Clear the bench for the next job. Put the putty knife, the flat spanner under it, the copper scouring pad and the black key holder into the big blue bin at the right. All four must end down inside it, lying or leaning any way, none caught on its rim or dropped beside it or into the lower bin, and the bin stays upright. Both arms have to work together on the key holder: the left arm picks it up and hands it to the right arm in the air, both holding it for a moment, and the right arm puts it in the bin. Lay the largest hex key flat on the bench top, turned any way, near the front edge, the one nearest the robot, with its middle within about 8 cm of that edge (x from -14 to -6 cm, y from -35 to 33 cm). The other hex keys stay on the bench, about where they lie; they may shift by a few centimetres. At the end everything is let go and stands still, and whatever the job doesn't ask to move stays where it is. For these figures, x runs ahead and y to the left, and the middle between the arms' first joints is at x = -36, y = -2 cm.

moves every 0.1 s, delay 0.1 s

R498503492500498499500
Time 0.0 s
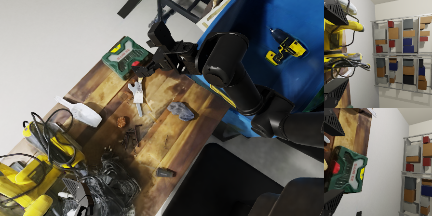C573 R479657351428559537545500589108e587646289 L431625238430528566569500573108e529653157

R495505485500497498500
R490512467499493496490
R485516453498489495490
R481520442498487494483e499498504
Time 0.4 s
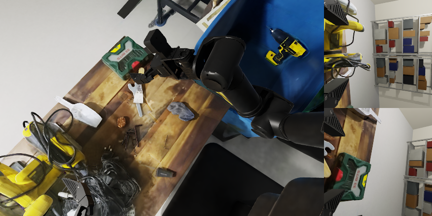C573 R476660343428562531539499592104e586646288 L431625238430528566569500573108e529653157

R481521440498486493487e496497505
R482522442498486492483
R481521441498487493488
R482518444498488494486
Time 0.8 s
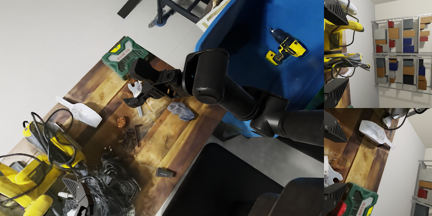C573 R469669319430570516521499598085e584645289 L431625238430528566569500573108e529653157

R484517448498488494491e486495504
R487513460499491495490e488494508
R490511471500493496494
R493507482500495498495
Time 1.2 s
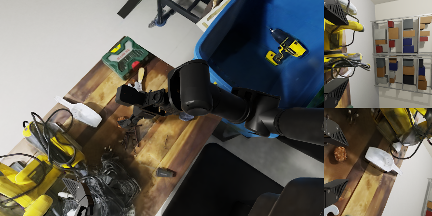C573 R463676299435576504506500600071e579643289 L431625238430528566569500573108e529653157

R495504487500497499500
R497502493
R498500497e498498504
Re499498505
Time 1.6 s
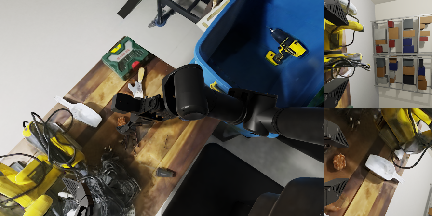C573 R462677295435576502503500600069e578643289 L431625238430528566569500573108e529653157

R500500502
hold
hold
R500503501
R500506501
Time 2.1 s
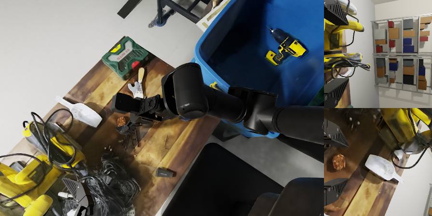C573 R462677296435576502503500600069e578643291 L431625238430528566569500573108e529653157

R500509500
R500509500e503497510
R500509500e504496513
R500508503
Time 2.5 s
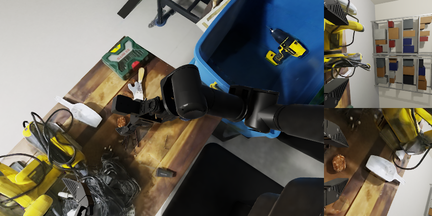C573 R462680296435576502504500600069e579642292 L431625238430528566569500573108e529653157

R500507500
R499507499500500499494
R500509500500500499494e503496510
R499508500e504495513
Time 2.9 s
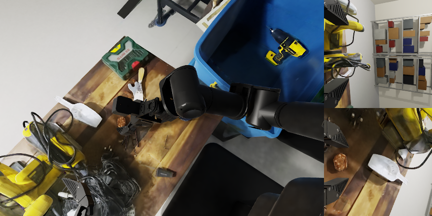C573 R462682295436576502504500600067e580642294 L431625238430528566569500573108e529653157

R500508503
R499507501
R499507500
R499508501
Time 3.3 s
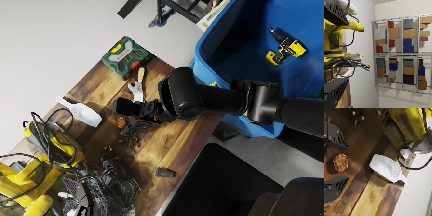C573 R461685295436577502504500600064e581641297 L431625238430528566569500573108e529653157

R500506501e503496508
R501505500e503496509
R499504502
R498505500
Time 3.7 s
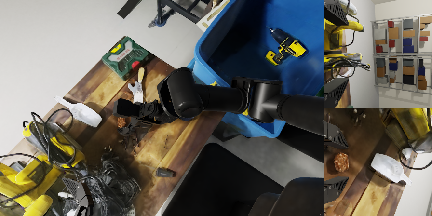C573 R461688295436577503504500600064e581640299 L431625238430528566569500573108e529653157

R499506501
R499506501
R499506501
R499506500
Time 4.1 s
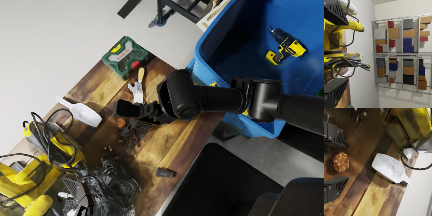C573 R460690295436577502504500600064e581640299 L431625238430528566569500573108e529653157

R499505501
R500507501
R500500500500500500500
R500500500
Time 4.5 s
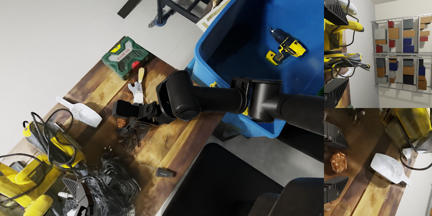C573 R459690295435576502504500600064e581640299 L431625238430528566569500573108e529653157

hold
hold
hold
hold
R501497500500500500471
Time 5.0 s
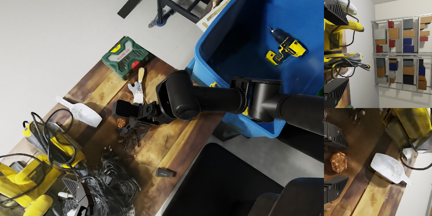C573 R459690295435576502504500600064e581639299 L431625238430528566569500573108e529653157

R502493500500500499471
R502494501500500499460
R500496501500500500460
R499497500500500501467
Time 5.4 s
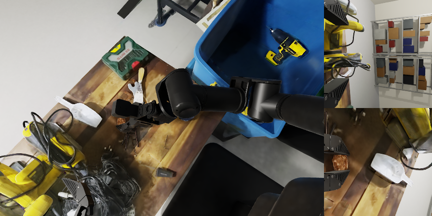C573 R460689295436577502503500600032e580639299 L431625238430528566569500573108e529653157

R499498500500500501469
R499498500500500501469
R500499500500500500469
hold
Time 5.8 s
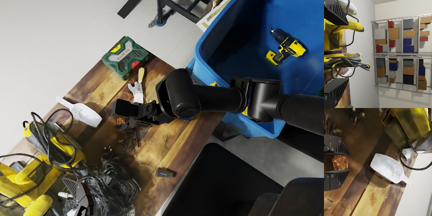C573 R460689295436577502503500600032e580639299 L431625238430528566569500573108e529653157

hold
R499498500
R499498500
R499498500
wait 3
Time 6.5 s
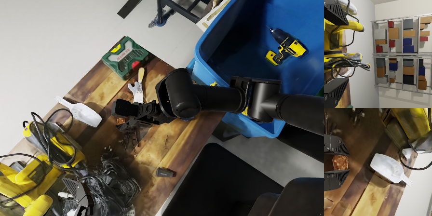C573 R460688295436577502503500600032e580639299 L431625238430528566569500573108e529653157

hold
R501492501500501501490
R502483502
R508465506500503504490
R513451510500505506490
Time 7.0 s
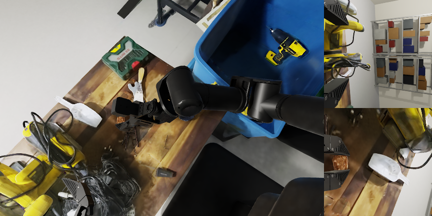C573 R461681296434575504506500600031e582640299 L431625238430528566569500573108e529653157

R527454522501507506490
R538463532501508505490e534501511
R547472541501509504490e545497517
R549475545502509504490
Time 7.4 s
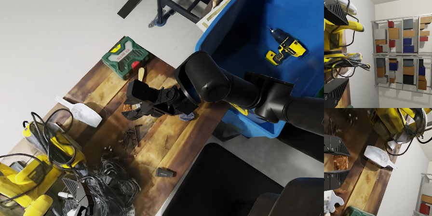C573 R474664307429570511516500599031e592641300 L431625238430528566569500573108e529653157

R549476543502509504490
R549477542502509504490
R550476543502509504490e556482514
R550476542501509504490e559477515
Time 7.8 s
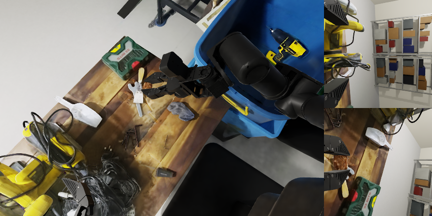C573 R491655321427565520526500597031e608639303 L431625238430528566569500573108e529653157

R553479544502510502490
R553480541501509502490
R554482540501510501490
R557485540500511500490e544482489
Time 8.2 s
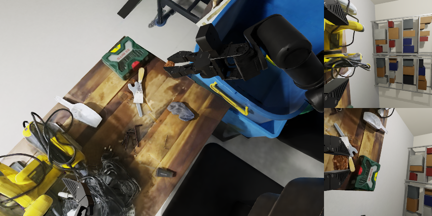C573 R510645338427562529537501593031e628631305 L431625238430528566569500573108e529653157

R559490536499511498490e542481488
R562494535499512497490
R563498532498512495490
R564501530496512495490e531480486
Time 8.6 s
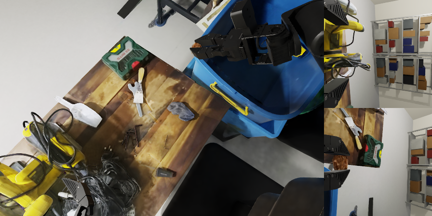C573 R536641353435565539553501585031e644624300 L431625238430528566569500573108e529653157

R564504531496513494490e532476488
R565508529496513492490
R560522525493511491490
R555535522491510490490e520476496
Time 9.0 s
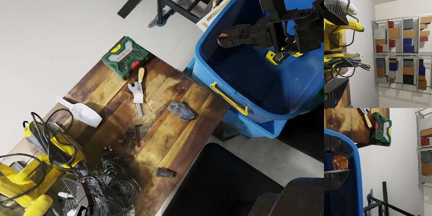C573 R558643363447572544565501576031e652618296 L431625238430528566569500573108e529653157

R540551514489508488490e516475504
R528562507489505487490
R516569500488502488490
R511570497488501489490e493491521
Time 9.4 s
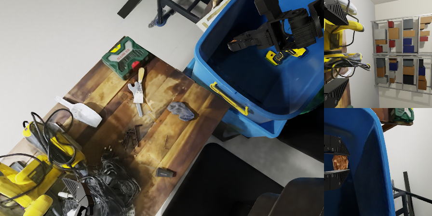C573 R572664368463585538572500569031e656612298 L431625238430528566569500573108e529653157

R507569497490501490490e490494521
R508570497491502491490
R505570496492503493490
R503568497494503494490
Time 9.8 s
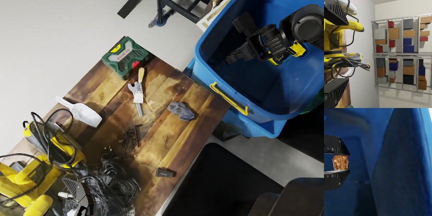C573 R575694368476594526574500567031e651612305 L431625238430528566569500573108e529653157

R501568496495503496490
R500568497497504498490e478527499
R500569497498504498490e476532493
R497569494498504499490
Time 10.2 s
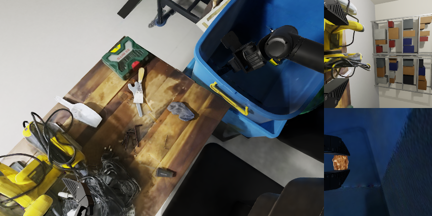C573 R576718368481595524577500564031e644618307 L431625238430528566569500573108e529653157

R497561496499504500490
R498556496498504500490
R499545497499503499490
R498535498499502499490
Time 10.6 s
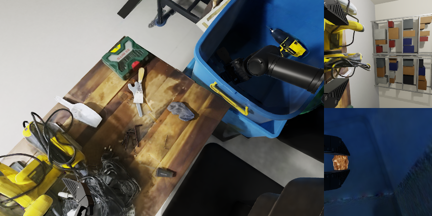C573 R575744366483596523581500559031e633629304 L431625238430528566569500573108e529653157

R498523499
R500515501500501500490
R501507501501501500528
R502504499500501499528
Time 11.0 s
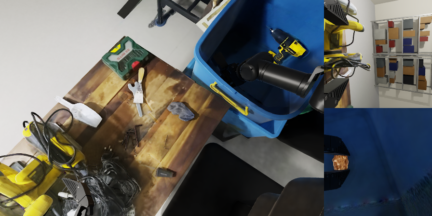C573 R575750366483596522582501558032e628633304 L431625238430528566569500573108e529653157

R502502500500500499525
R501501500500500500510
R502501500
R502501500
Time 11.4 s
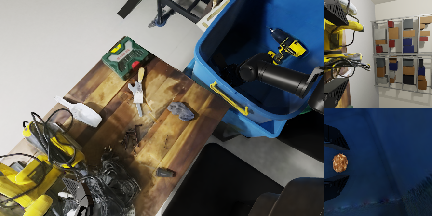C573 R574751366484596523582500557057e627633304 L431625238430528566569500573108e529653157

R502501500
R502501500
R502501500
R502501500
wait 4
R500492500
R500483501500499500500
R500462503501497500500
R501447504501496500500
